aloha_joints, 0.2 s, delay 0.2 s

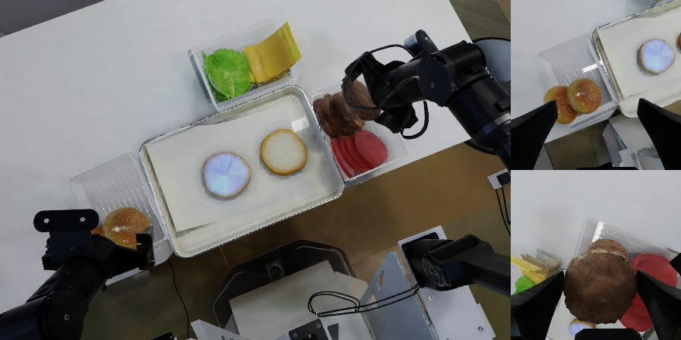R joints 3 86 -66 6 58 67, 329 -247 118, 28 9 -96, -88 -38 -29, 90. L joints -1 60 -54 -12 64 19, 236 239 167, 39 -13 -91, -31 -95 0, 99. Camera 162 27 756, 17 -6 -98, -34 -94 0
[-0.019, 1.055, -0.934, -0.206, 1.115, 0.325, 0.99, 0.045, 1.492, -1.147, 0.113, 1.006, 1.171, 0.91]

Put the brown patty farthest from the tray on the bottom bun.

[-0.019, 1.055, -0.934, -0.206, 1.115, 0.325, 1.00, 0.353, 1.400, -1.121, -0.191, 0.973, 1.344, 0.75]
